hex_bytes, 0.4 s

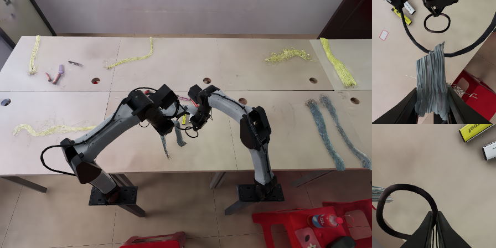R 66 886 491, -23 96 -18, 55 28 79, 7. L -63 718 400, 25 95 20, 61 1 -79, 33. Camera 968, 2 86 50, 100 -2 0

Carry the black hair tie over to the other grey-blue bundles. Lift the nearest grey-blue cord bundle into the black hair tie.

8E472F8118FE80C6D1FFF9488735A28C6A52611FFF
